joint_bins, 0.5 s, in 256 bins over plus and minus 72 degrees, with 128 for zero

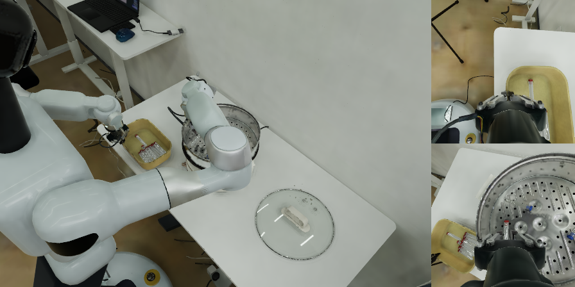R joints 26 74 -75 79 148 -35 45, 544 84 174, 20 28 -94, 33 -92 -21, 23. L joints 54 -32 6 -115 -127 -43 -83, 336 350 47, 15 25 -96, 99 -2 15, 4. Camera 6 -626 1153, 43 49 -76, 75 -67 0

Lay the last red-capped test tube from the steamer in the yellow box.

128 131 123 125 127 130 123 37 128 128 128 128 128 128 128 0
